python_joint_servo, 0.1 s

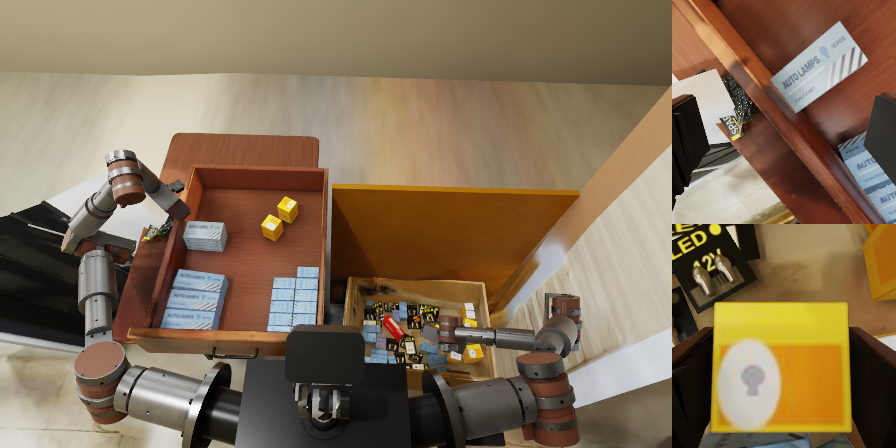R joints -63 48 12 -108 9 81 110, 328 -398 -314, 43 -18 -88, -40 -92 0, 49. L joints -157 -52 121 -118 -71 131 -28, 479 423 226, 30 -1 -95, -62 -76 -18, 72. Camera -147 -5 1121, 54 0 -84, 2 -100 2
right.servo_j([-1.098, 0.845, 0.215, -1.878, 0.160, 1.420, 1.915])
right.gripper.move(0.049)
left.servo_j([-2.743, -0.914, 2.120, -2.055, -1.233, 2.278, -0.493])
left.gripper.move(0.072)

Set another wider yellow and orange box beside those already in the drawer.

right.gripper.move(0.044)
left.gripper.move(0.071)
